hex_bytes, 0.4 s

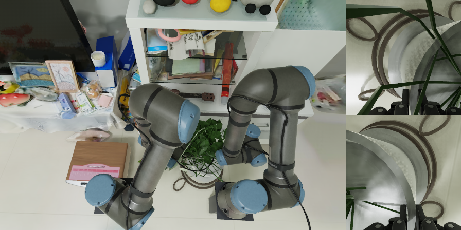R 313 1174 330, -23 96 -14, 97 24 3, 14. L 114 1171 325, 24 97 -7, 97 -24 3, 15. Camera 1426, 0 88 47, 100 0 0

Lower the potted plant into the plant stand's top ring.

7F87D080B800800800FFF7F87D17F4800800800FFF
